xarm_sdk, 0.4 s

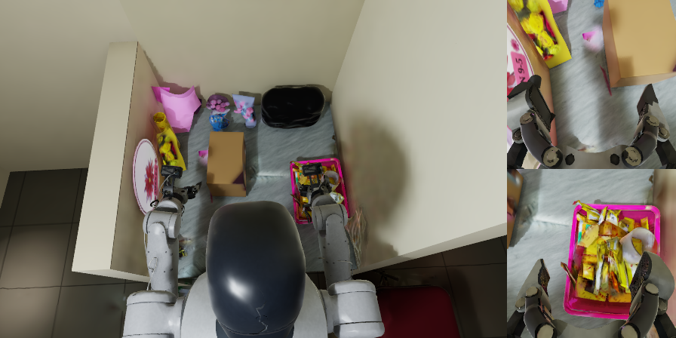R 447 -241 228, 74 5 -67, 10 -99 3, 101. L 455 241 277, 79 -12 -61, -16 -99 -1, 106. Camera 34 -15 1384, 38 0 -92, -5 -100 -2
right.set_servo_cartesian([446.6, -240.6, 228.0, 177.2, -48.1, 7.5])
right.set_gripper_position(713)
left.set_servo_cartesian([454.5, 241.3, 277.4, -179.2, -52.7, -9.7])
left.set_gripper_position(747)

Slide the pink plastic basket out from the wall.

right.set_servo_cartesian([443.2, -188.3, 176.7, 169.8, -35.6, 8.4])
right.set_gripper_position(261)
left.set_servo_cartesian([458.6, 203.6, 275.4, -187.5, -48.8, -4.9])
left.set_gripper_position(346)
